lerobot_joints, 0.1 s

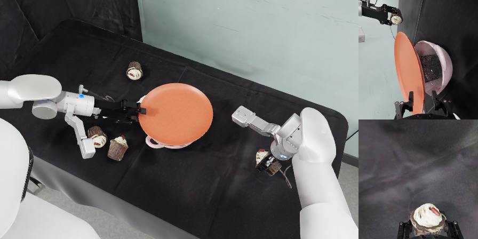R joints 64 50 -70 -77 0 38 63, 513 -278 76, 20 12 -97, 95 -27 16, 50. L joints -62 61 94 -100 30 -12 2, 448 109 128, 50 -75 -43, -25 35 -90, 35. Camera 73 -227 871, 47 25 -84, 47 -88 0
{"right_j1.pos": 63.5, "right_j2.pos": 50.0, "right_j3.pos": -70.3, "right_j4.pos": -77.0, "right_j5.pos": 0.5, "right_j6.pos": 38.3, "right_j7.pos": 62.5, "right_grip.pos": 70, "left_j1.pos": -62.0, "left_j2.pos": 61.1, "left_j3.pos": 94.2, "left_j4.pos": -99.5, "left_j5.pos": 29.5, "left_j6.pos": -11.6, "left_j7.pos": 2.3, "left_grip.pos": 49}

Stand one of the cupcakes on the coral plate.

{"right_j1.pos": 62.3, "right_j2.pos": 52.3, "right_j3.pos": -66.3, "right_j4.pos": -78.7, "right_j5.pos": 6.0, "right_j6.pos": 34.8, "right_j7.pos": 62.2, "right_grip.pos": 53, "left_j1.pos": -62.2, "left_j2.pos": 64.1, "left_j3.pos": 94.1, "left_j4.pos": -101.6, "left_j5.pos": 29.7, "left_j6.pos": -12.8, "left_j7.pos": 2.5, "left_grip.pos": 50}
